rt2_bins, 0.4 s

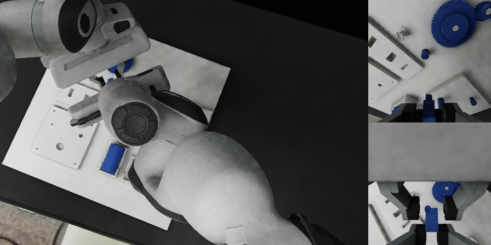R 511 161 95, 36 35 -87, 68 -73 -1, 11. L 530 178 103, -39 -35 -85, 68 -74 -1, 26. Camera 268 -56 1109, 21 6 -98, 28 -96 0

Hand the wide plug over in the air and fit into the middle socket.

0 128 128 128 128 128 128 253 128 128 128 128 128 128 163
